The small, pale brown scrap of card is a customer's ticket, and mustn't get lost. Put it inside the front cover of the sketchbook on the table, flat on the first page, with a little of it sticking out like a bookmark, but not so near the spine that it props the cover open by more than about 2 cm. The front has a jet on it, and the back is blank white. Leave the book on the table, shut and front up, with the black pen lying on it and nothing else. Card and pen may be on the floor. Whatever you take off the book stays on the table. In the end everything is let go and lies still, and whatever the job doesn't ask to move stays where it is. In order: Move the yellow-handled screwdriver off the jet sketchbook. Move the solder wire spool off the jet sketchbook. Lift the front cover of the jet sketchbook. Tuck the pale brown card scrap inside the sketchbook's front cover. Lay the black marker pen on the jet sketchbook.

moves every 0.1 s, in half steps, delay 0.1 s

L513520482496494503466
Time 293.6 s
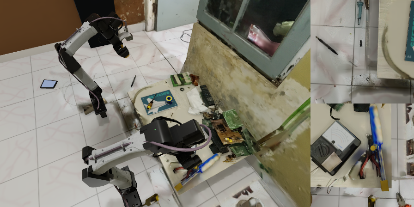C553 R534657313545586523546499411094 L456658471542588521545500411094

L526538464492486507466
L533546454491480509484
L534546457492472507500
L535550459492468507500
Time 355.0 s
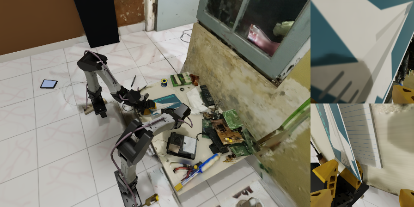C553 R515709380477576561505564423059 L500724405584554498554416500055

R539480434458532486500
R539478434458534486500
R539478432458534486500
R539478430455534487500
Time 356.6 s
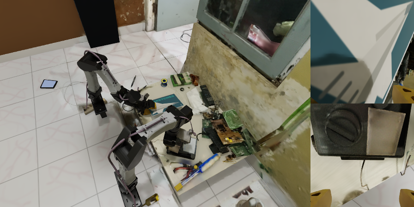C553 R523708347498600507474507404059 L500724405584554498554416500055

R505520467482512500500
R504518473485510499500
R504514478487508500500
R503514479487508500500
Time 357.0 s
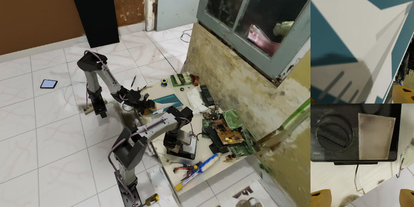C553 R523709345499600504472504404059 L500724405584554498554416500055

R502512481488508501500
R502512483488506501500
R502512483488506501500
R502512487491506500500
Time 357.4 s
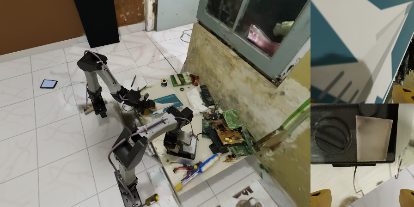C553 R523709344500600503471503404059 L500724405584554498554416500055

R501512489493504501500
R499510493495502502500
R499508497
R498504499
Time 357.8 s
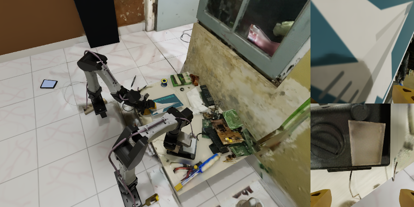C553 R524710343500600500469500405059 L500724405584554498554416500055

hold
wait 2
R499522502500500500494
R498544499500500500494
R499538502
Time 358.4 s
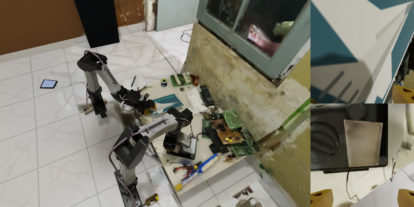C553 R523712342499600499469499405055 L500724405584554498554416500055

R499536502
R505532504
R503534504
R503522504
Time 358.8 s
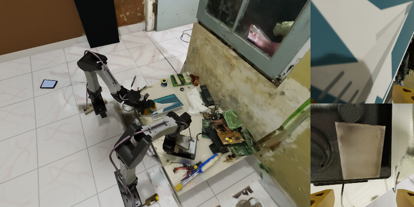C553 R522719342498600498469498405053 L500724405584554498554416500055

R505516504
R506514505
R506512505
R505514504
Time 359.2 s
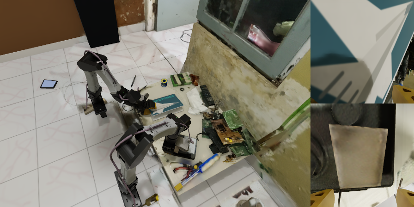C553 R522723342498600498469497405053 L500724405584554498554416500055

R506514505
R505512504
R505512504
R506514505
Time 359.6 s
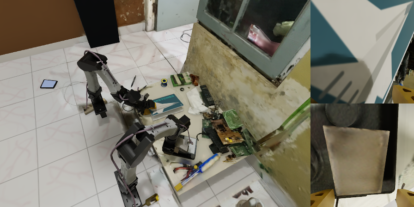C553 R522725341498600498469497405053 L500724405584554498554416500055

R506512505
R506506505
R505506504
R505506504
R505506504
R505506504
R505506504
R505506504
R503506504
R503506504
